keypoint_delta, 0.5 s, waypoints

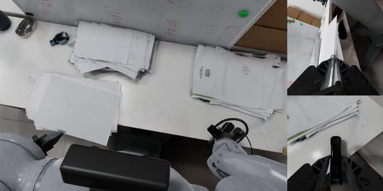R 304 847 13, 30 91 29, 70 0 -72, 28. L -340 897 19, 73 38 57, -11 88 -46, 9. Camera 899, 0 98 19, 100 0 0

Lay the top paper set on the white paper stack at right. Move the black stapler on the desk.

R581456503484500497455499550 L499462497499492505497508497
